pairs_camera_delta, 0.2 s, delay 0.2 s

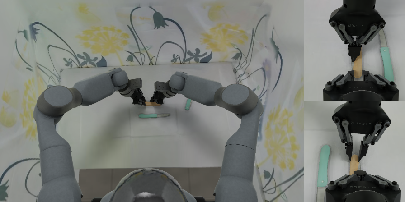R -7 1 1341, -46 27 84, -2 -95 30, 0. L -37 10 1334, 41 36 84, 0 92 -40, 19. Camera 1237, 2 -41 -91

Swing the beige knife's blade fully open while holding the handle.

R: position x=+1 y=-1 z=+4 rotation rx=+0.1 ry=+2.4 rz=+5.3 | L: grip=-19
